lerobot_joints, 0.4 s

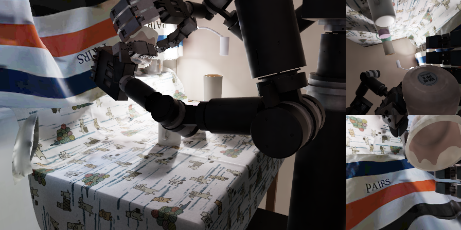R joints 138 -91 -110 -75 -107 -56 77, 467 124 341, 76 0 -65, -44 -74 -51, 86, tips -110 -50 140, -140 -150 136, -114 -168 137, -89 -187 130. L joints -69 -85 -104 99 -149 -27 -114, 437 157 301, -34 -94 -3, 86 -30 -42, 63, tips -105 53 140, -135 145 133, -97 148 135, -71 165 128. Camera -87 921 377, 47 -84 -26, -87 -49 0
{"right_j1.pos": 138.1, "right_j2.pos": -91.0, "right_j3.pos": -110.0, "right_j4.pos": -74.8, "right_j5.pos": -106.9, "right_j6.pos": -55.6, "right_j7.pos": 77.3, "right_grip.pos": 76, "right_thumb_x.pos": -110.0, "right_thumb_y.pos": -49.8, "right_thumb_z.pos": 140.4, "right_index_x.pos": -140.3, "right_index_y.pos": -149.5, "right_index_z.pos": 136.1, "right_middle_x.pos": -113.8, "right_middle_y.pos": -168.5, "right_middle_z.pos": 137.4, "right_ring_x.pos": -88.5, "right_ring_y.pos": -187.2, "right_ring_z.pos": 130.0, "left_j1.pos": -69.2, "left_j2.pos": -85.2, "left_j3.pos": -103.8, "left_j4.pos": 98.8, "left_j5.pos": -148.5, "left_j6.pos": -26.6, "left_j7.pos": -114.5, "left_grip.pos": 55, "left_thumb_x.pos": -105.4, "left_thumb_y.pos": 53.3, "left_thumb_z.pos": 139.5, "left_index_x.pos": -135.3, "left_index_y.pos": 144.6, "left_index_z.pos": 132.6, "left_middle_x.pos": -96.7, "left_middle_y.pos": 148.1, "left_middle_z.pos": 135.0, "left_ring_x.pos": -71.0, "left_ring_y.pos": 164.6, "left_ring_z.pos": 128.4}

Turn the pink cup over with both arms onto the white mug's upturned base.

{"right_j1.pos": 138.7, "right_j2.pos": -91.3, "right_j3.pos": -110.1, "right_j4.pos": -73.9, "right_j5.pos": -106.6, "right_j6.pos": -55.6, "right_j7.pos": 76.9, "right_grip.pos": 75, "right_thumb_x.pos": -110.0, "right_thumb_y.pos": -50.0, "right_thumb_z.pos": 140.3, "right_index_x.pos": -140.4, "right_index_y.pos": -149.6, "right_index_z.pos": 136.0, "right_middle_x.pos": -113.9, "right_middle_y.pos": -168.5, "right_middle_z.pos": 137.3, "right_ring_x.pos": -88.6, "right_ring_y.pos": -187.3, "right_ring_z.pos": 130.0, "left_j1.pos": -69.2, "left_j2.pos": -85.2, "left_j3.pos": -103.8, "left_j4.pos": 99.1, "left_j5.pos": -148.5, "left_j6.pos": -26.5, "left_j7.pos": -114.4, "left_grip.pos": 54, "left_thumb_x.pos": -105.4, "left_thumb_y.pos": 53.3, "left_thumb_z.pos": 139.5, "left_index_x.pos": -135.5, "left_index_y.pos": 144.7, "left_index_z.pos": 131.7, "left_middle_x.pos": -96.7, "left_middle_y.pos": 148.0, "left_middle_z.pos": 134.9, "left_ring_x.pos": -71.3, "left_ring_y.pos": 164.9, "left_ring_z.pos": 128.4}
